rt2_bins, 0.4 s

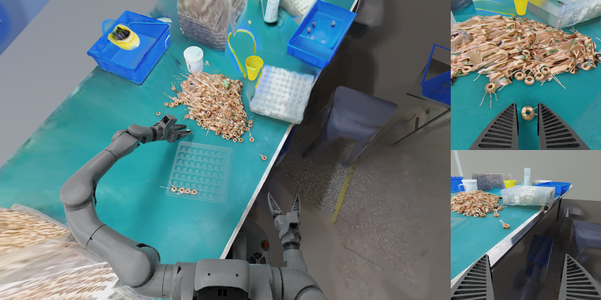R 337 -267 52, 93 -2 -37, -1 -100 2, 119. L 683 214 30, 50 -50 -70, -70 -71 0, 35. Camera 51 5 1143, 42 0 -91, 3 -100 1

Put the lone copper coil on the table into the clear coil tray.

0 128 128 128 128 128 128 3 129 127 124 128 128 128 178
